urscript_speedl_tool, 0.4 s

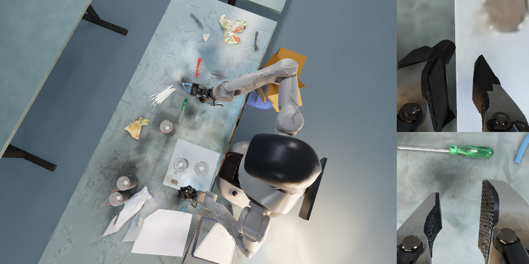R -16 1139 407, -66 74 15, 23 0 97, 26. L -135 1402 -192, -80 57 19, 32 13 94, 11. Camera 1424, -1 99 16, 100 1 0

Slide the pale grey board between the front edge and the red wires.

speedl(in_tool([0.000, 0.000, 0.000, 0.00, 0.00, 0.00]), a=5) # right
rq_move(200) # right
speedl(in_tool([0.001, 0.023, -0.005, 0.01, 0.00, -0.02]), a=5) # left
rq_move(236) # left
